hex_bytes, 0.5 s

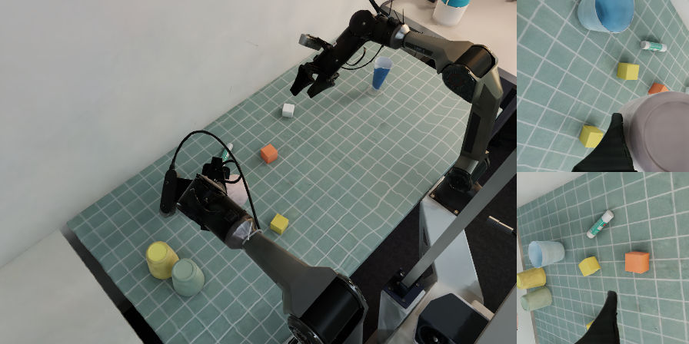R 124 788 760, -58 78 -22, 64 61 47, 71. L -88 747 430, 0 83 56, 16 -55 82, 61. Camera 985, 0 84 54, 100 0 0

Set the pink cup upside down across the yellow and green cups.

91EA3795C5CC7663EF64F85F56C766A269BAAD1770
